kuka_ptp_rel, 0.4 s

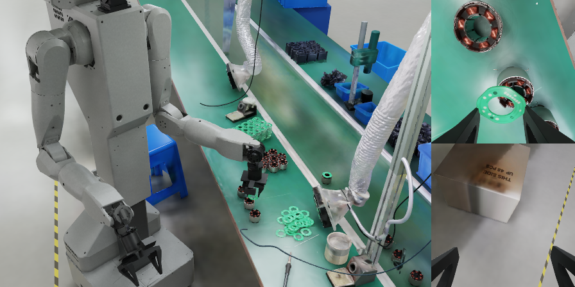R joints 5 -10 1 96 1 -37 0, 603 -291 156, 80 -9 -59, 3 -98 18, 89. L joints 3 -1 13 -88 -92 21 91, 489 312 77, 0 -1 -100, -84 -55 0, 41. Torso joints -151. Base. Camera 1449 -777 1317, -61 56 -56, 67 74 0

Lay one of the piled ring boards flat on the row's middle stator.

L: PTP_REL {A1 -2.37, A2 3.02, A3 -3.85, A4 -1.05, A5 4.41, A6 -2.18, A7 -0.05}
L: GRIP(30.1)
